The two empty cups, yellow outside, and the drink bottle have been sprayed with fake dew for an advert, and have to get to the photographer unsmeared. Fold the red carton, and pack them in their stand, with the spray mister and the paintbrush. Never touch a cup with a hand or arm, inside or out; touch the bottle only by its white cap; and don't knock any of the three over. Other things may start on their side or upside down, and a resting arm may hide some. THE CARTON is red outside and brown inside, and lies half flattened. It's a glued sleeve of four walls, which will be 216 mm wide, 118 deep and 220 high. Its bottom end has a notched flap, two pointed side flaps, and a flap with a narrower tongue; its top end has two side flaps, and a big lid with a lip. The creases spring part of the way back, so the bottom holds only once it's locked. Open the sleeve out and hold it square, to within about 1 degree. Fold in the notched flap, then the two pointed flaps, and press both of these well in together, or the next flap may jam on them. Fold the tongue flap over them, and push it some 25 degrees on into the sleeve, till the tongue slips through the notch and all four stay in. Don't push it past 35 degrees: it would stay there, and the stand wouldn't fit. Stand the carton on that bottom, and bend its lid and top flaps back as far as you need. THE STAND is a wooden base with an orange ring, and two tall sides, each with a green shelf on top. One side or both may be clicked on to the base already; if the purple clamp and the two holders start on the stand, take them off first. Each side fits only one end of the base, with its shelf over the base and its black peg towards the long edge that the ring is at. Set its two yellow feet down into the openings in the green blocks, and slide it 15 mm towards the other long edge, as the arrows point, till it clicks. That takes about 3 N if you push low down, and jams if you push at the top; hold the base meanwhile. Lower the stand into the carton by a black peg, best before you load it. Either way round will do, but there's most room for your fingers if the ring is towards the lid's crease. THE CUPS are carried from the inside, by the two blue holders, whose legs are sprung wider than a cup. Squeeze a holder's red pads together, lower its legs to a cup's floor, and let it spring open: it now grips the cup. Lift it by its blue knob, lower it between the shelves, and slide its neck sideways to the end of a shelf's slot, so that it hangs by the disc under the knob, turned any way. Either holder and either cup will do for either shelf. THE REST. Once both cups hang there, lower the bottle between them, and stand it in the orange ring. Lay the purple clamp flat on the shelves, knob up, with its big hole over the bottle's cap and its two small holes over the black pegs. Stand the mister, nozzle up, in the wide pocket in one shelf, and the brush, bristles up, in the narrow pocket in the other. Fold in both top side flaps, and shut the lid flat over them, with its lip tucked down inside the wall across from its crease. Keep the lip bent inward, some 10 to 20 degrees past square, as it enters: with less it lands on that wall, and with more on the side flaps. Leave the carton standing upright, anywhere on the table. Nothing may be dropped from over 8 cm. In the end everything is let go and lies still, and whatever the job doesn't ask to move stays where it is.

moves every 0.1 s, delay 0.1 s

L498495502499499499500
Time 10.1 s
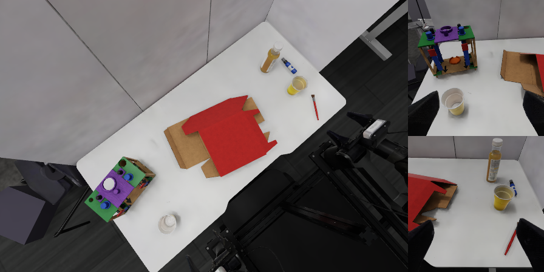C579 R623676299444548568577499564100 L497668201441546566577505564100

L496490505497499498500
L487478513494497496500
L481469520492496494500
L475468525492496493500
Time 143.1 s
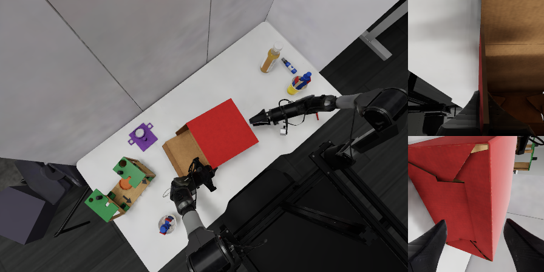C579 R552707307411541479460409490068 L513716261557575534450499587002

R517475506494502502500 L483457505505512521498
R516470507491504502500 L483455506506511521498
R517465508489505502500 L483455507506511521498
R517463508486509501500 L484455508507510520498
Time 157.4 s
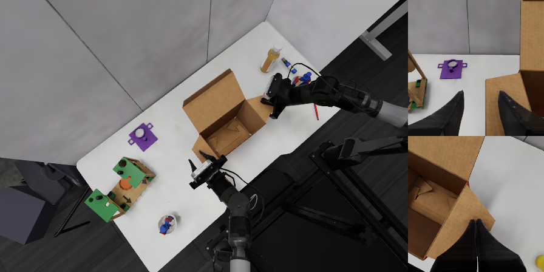C579 R555674319454586520541501591000 L493674269445551566577500564040

R511471498501501500500 L498464494500501499500
R516473499501501501500 L493463495499502499500
R528483503502502503500 L486470496498504498500
R537490507502503506500 L481475497498505497500
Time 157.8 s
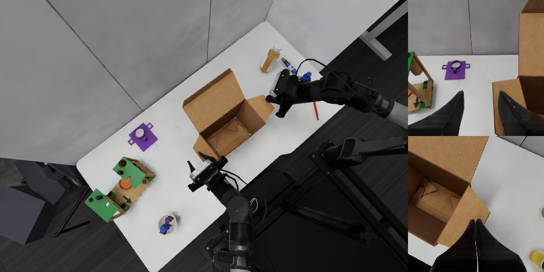C579 R558665318452585521541501591000 L492667267445554564577502564040

R532496506501502505500 L486481499499505498500
R531501506502502506500 L490483502501506498500
R534504506503503507500 L489483502502505498500
R539505506503504508500 L487483502502505499500
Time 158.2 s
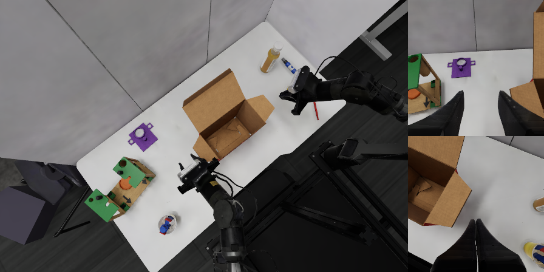C579 R570664320448582524544502590000 L485665265449561561579505562040

R526502504502502506500 L492483503503504499500
R526502503503503506500 L492484503503504500500
R531505503504505507500 L489484503503504500500
R539507503505506508500 L486485502502505500500
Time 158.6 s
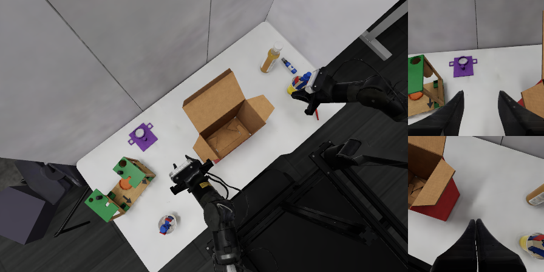C579 R581666322444577529548503588000 L481665264452564560580505559040

R527504501504504506500 L491486504503504500500
R526504499505505506500 L489487504503505500496
R530507498506507507500 L484488503503504500500
R530507499506507506500 L484488504503504500500
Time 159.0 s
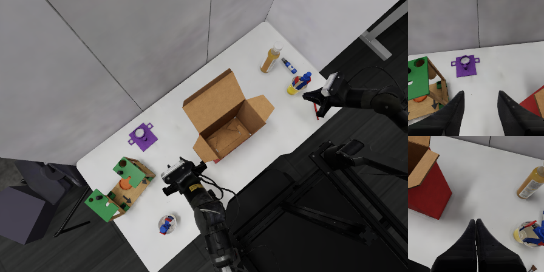C579 R592668322440571536554502584000 L476664263454566560582506556038

R523506499506506505500 L481488503502505500500
R518504499505505504500 L477488502502506500500
R510502499504503503500 L473488501502507501500
R504500499 L471488501502507501500
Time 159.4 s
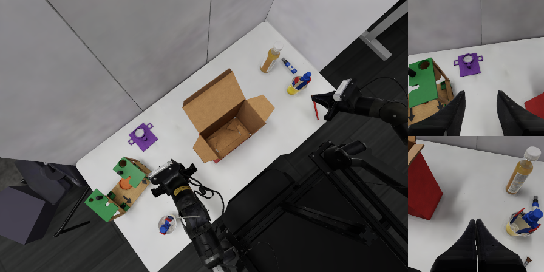C579 R600670321440566544559500580000 L470665262458569559584505553037

L469489501502507501500
L469491499502508501500
L468494497502509501500
L467495496502510501500
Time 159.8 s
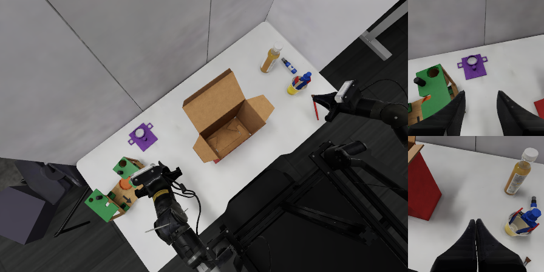C579 R601671321439564546560499580000 L459666260465571561589504546037

L465497494503511501500
L464498492503512501500
L476495495503509501500
L476496494504509501500
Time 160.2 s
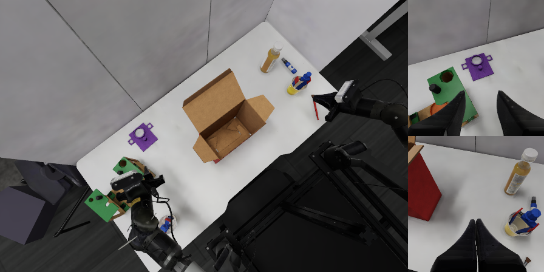C579 R601670321439564546560500580000 L447669257473571565593502536037

L472497491505510501500
L472497491505510502500
L474498491506509502500
L478497492506509503500
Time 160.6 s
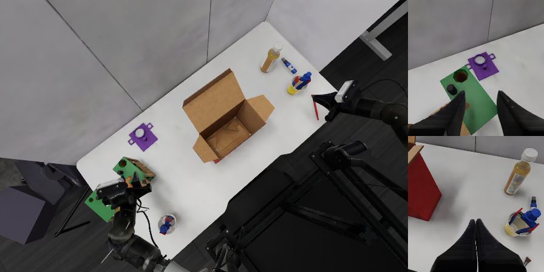C579 R601670321439564546560500580000 L438672253481570569596500526037

L480497493506508503500
L484495494506507503500
L487494496505506502500
L491492499504504502500
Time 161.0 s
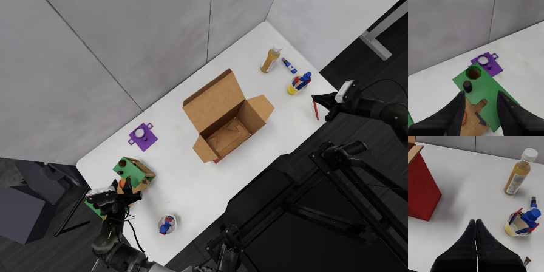C579 R601670321439564546560500580000 L431674250486567573598499520037

L492492499504503502500
L493492499503503502500
L493492499504503502500
L493492499504503502500
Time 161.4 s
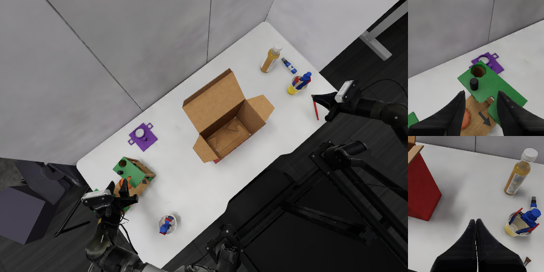C579 R601670321439564546560500580000 L428676248489565575599499515037

L493492499504503503500
L494491500503502503500
L496490501502501502500
L498489502
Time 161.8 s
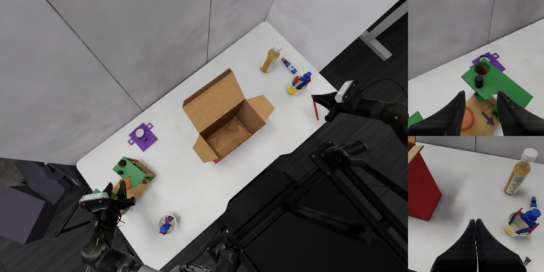C579 R601670321439564546560500580000 L426677247491563577599499513037

L499489502
L499490502
L499490502
L500492502
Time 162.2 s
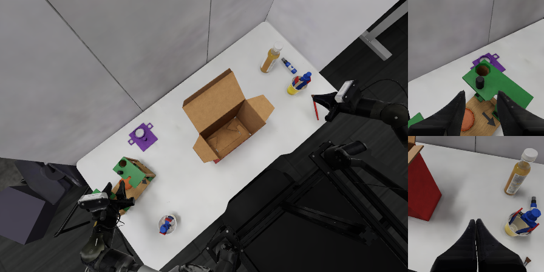C579 R601670321439564546560500580000 L426676247491563577599500512037

L500494502
L500495501
L501496501
L501497500
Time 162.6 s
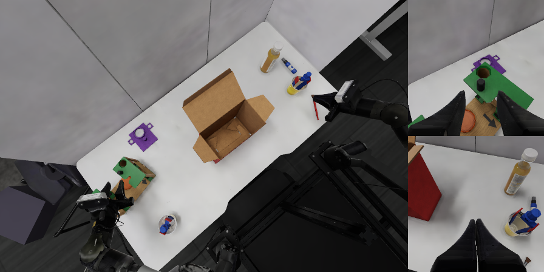C579 R601670321439564546560500580000 L426675248490562578599500512037

L501498500
hold
hold
hold
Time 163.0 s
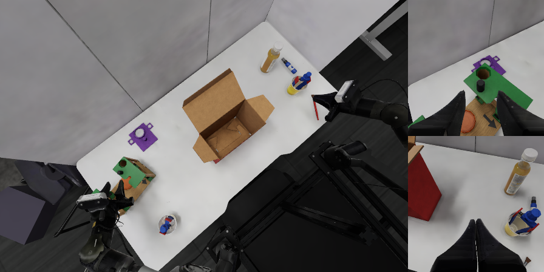C579 R601670321439564546560500580000 L426674248490562578599501512037

hold
L500503503
L499506505
L498513511501501500500
L497519515
L497520514
L496520513
L495518512499500499500
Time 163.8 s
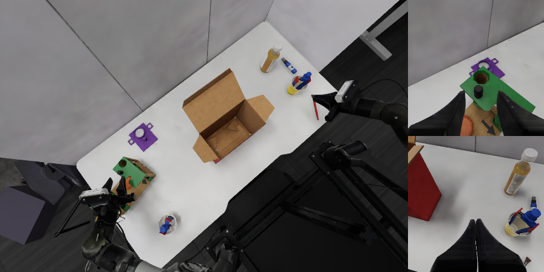C579 R601670321439564546560500580000 L426676251491561579599499511037

L496518511
L496515509
L495512508
L496511508
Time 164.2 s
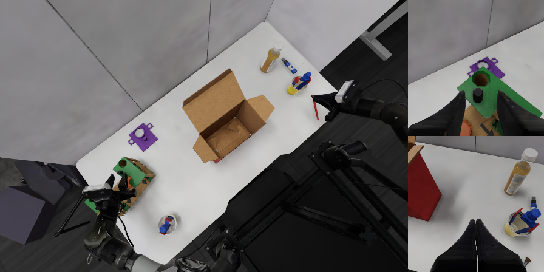C579 R601670321439564546560500580000 L426680254493561579599498511037

L496510509
L496510508
L496510508
L495510507
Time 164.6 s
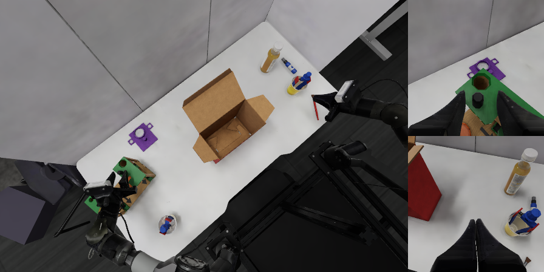C579 R601670321439564546560500580000 L426682257493561579599497511037

L495508505
L496506504
L496505502
L496504502
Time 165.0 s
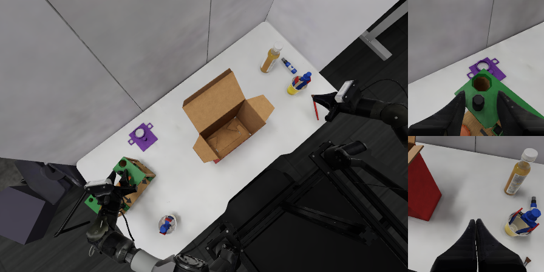C579 R601670321439564546560500580000 L425684258493561579599497511037

L496504502
L496504502
L497504502500500502464
L499503501500500501464
L500502500500500500479
L500502500500500500487
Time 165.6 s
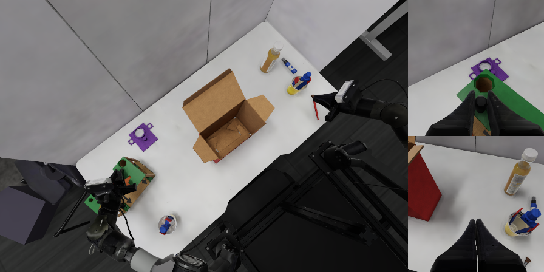C579 R601670321439564546560500580000 L425684258492561579599499511014

L500502500500500500487
L500501500500500500487
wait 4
R495498498500497501500 L500497500
R489496496500494502500 L501492500
R477491491501488504500 L504478503
R468486486503483505500 L508465507
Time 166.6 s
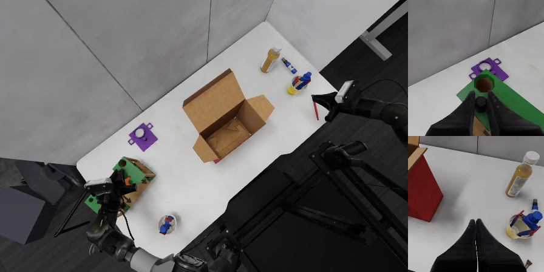C579 R599670320436563545558500582000 L424684258492561579599499511014

R473489489502486504500 L507466506
R475489490502488504500 L514460509
R474489488501487504500 L518455511501500502490
R470487486502485505500 L522450514
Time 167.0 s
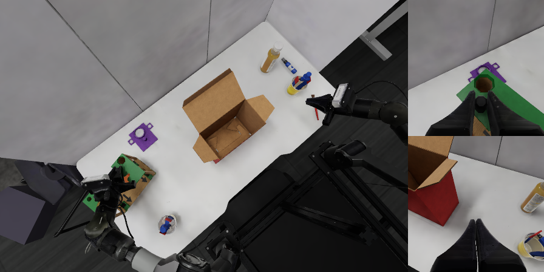C579 R591666316427558536544500590000 L426678261491562578599498513014

R478491490501489504500 L517459509
R480491490501490504500 L518460509
R478490487501489504500 L520459510501500501490
R475488484502487504500 L524454513
